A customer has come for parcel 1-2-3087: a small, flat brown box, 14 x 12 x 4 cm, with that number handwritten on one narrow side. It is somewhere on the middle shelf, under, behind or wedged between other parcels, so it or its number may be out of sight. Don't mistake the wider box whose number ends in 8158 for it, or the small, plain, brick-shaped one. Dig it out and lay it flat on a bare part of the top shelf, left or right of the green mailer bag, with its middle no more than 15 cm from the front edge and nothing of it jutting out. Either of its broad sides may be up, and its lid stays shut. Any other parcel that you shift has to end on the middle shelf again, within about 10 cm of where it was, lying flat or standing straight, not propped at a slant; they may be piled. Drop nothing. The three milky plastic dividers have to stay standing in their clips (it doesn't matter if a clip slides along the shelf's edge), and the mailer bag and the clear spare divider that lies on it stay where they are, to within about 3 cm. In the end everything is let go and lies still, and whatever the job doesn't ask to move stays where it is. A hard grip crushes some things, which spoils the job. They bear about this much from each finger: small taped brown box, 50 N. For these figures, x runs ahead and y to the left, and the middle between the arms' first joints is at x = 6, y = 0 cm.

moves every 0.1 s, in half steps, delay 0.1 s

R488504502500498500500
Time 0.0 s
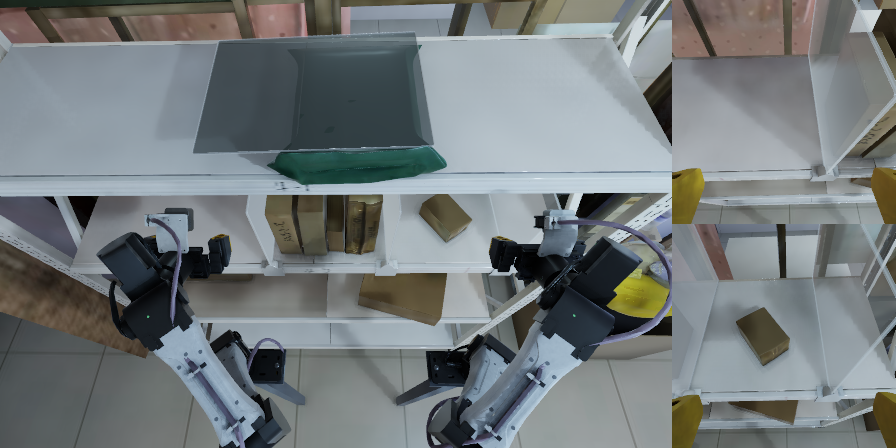C560 R590662333500555584600501499094 L427663336500555584600500500094

R477508507498494501500
R456518512499492503500
R444526517498492505500
R438536517496496508500
R444540517495504508500
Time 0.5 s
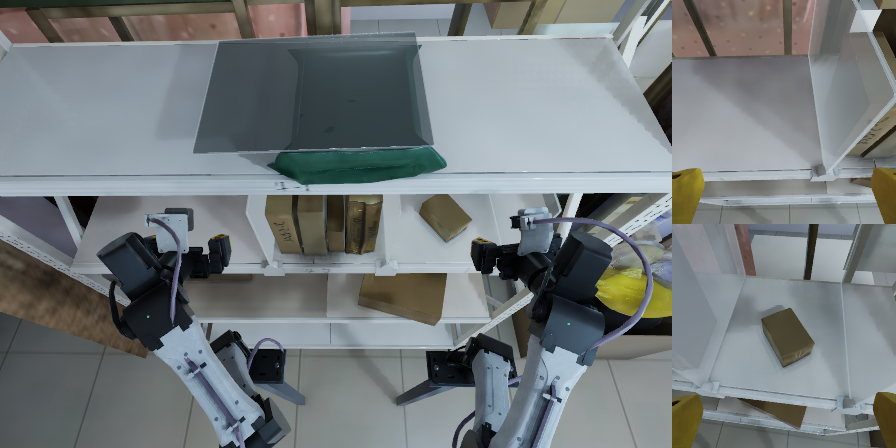C560 R577665336486554583599500517094 L427663336500555583600500500094

R476530511495514508500
R481530513498520507500
R470532518502516506500
R471530513502512506500
R475534514501518504500
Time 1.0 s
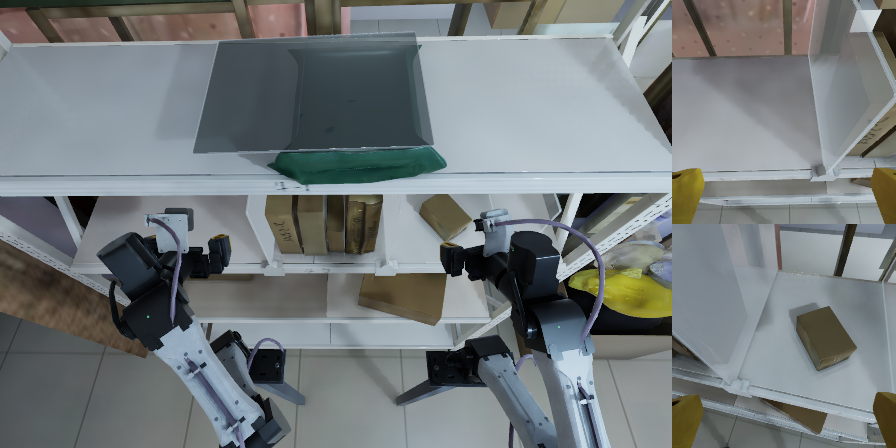C560 R564673338479556580597503523094 L427663336500555583600500500094

R466532517506516504500
R459534515506514504500
R461538515508518504500
R456542514507520502500
R452548514507520502500
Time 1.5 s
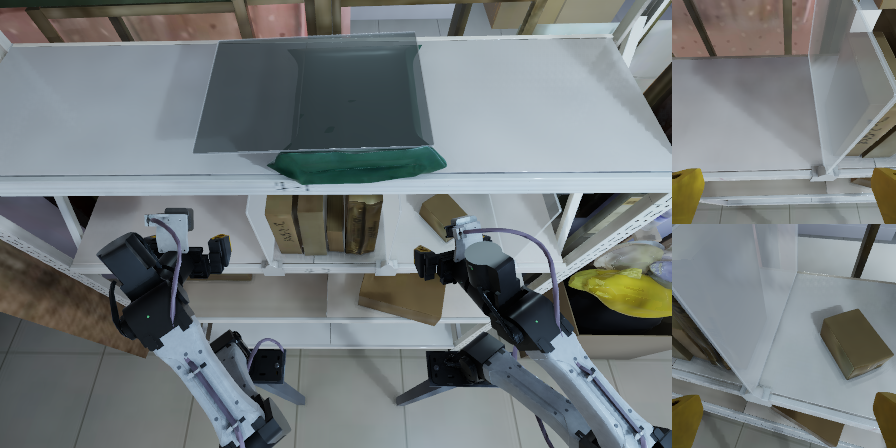C560 R551679339475551582596504526094 L427663336500555583600500500094

R478532515504522500500
R478530510509522501500
R465530509512518504500
R448544504513516501500
R472536504508516499500
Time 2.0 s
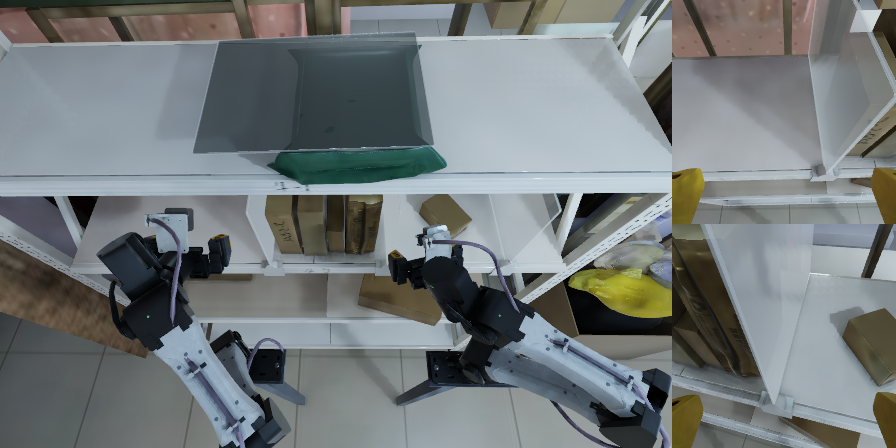C560 R539687340477547585597504524094 L427663336500555583600500500094

R474534503511518500500
R462532501514516503500
R448542498516514503500
R472538500512514498500
R477536500513516500500
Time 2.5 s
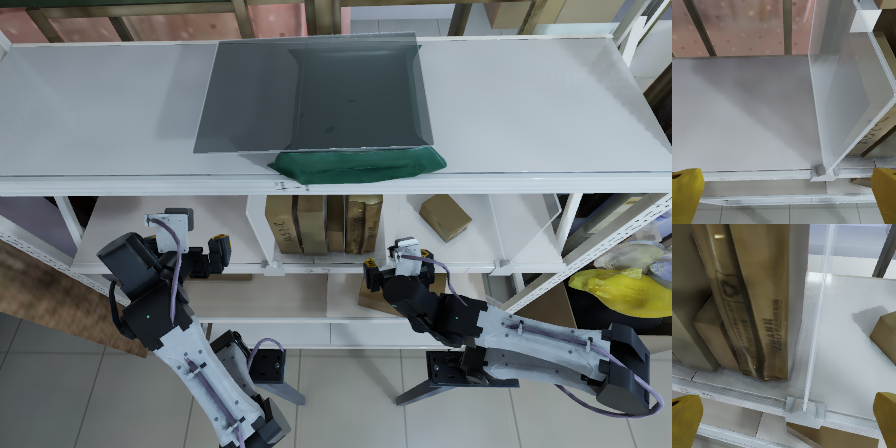C560 R527696339480543588597500522094 L427663336500555583600500500094

R467534502518516502500
R451546501518516502500
R477538500514514497500
R479534506515514499500
R467534510518514502500
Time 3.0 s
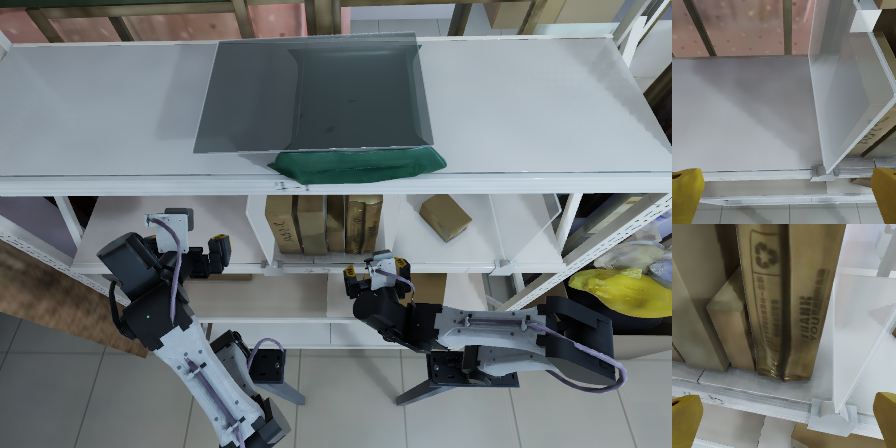C560 R517703339482534592598502518094 L427663336500555583600500500094

R459552509518514497500
R458556514517514494500
R456550521519514495500
R457538522518514496500
R459532522517512494500
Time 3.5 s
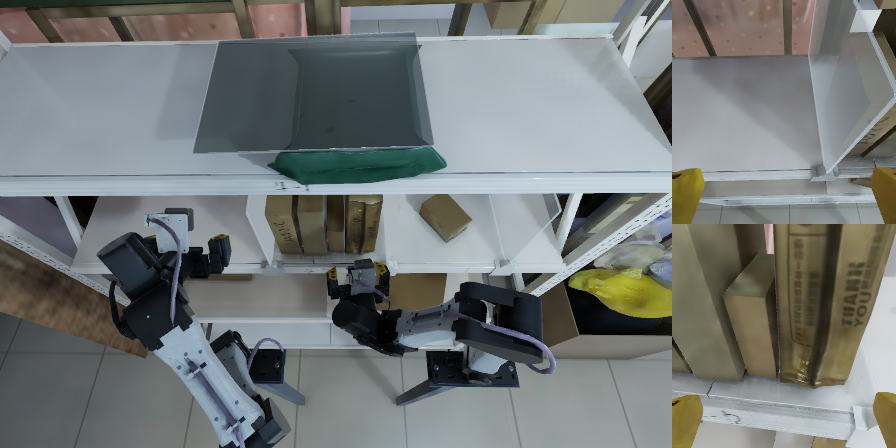C560 R506716342487525596599502513094 L427663336500555583600500500094

R465524522516512496500
R473522519513510495500
R478520517511510496500
R484516515509510496500
R490510512507508497500
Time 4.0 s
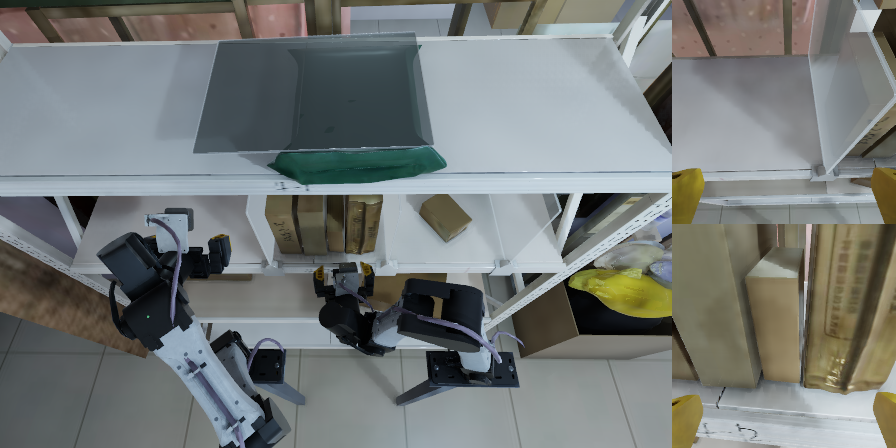C560 R499721345489518598599501511094 L427663336500555583600500500094

R492506512506508498500
R492506512506508500500
R490508512506508500500
R492512512506508500500
R494510513506508500500
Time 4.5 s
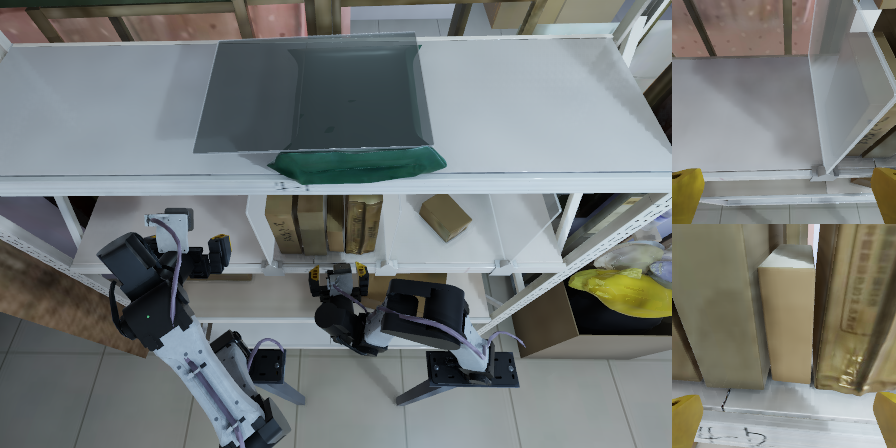C560 R497723346490515598599501510094 L427663336500555583600500500094

R498508511506508498500
R502504510504508499500
R504500509502508499500
R503498507503506501500
R503500507503506501500
